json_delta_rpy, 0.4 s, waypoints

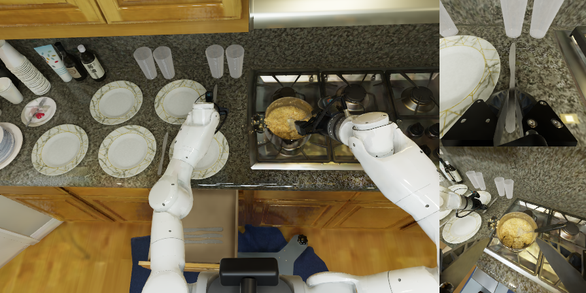R 528 -216 310, 65 28 -70, 39 -92 0, 84. L 774 125 24, 65 -3 -76, -4 -100 0, 11. Camera 0 6 1144, 46 7 -88, 0 -100 -8

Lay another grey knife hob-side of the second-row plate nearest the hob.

{"right": {"position": {"x": 0.0, "y": 0.1, "z": 0.1}}, "left": {"position": {"x": -0.7, "y": 1.7, "z": -12.8}, "rotation": {"roll": 0.4, "pitch": 0.1, "yaw": 0.1}, "grip": 0.00}}
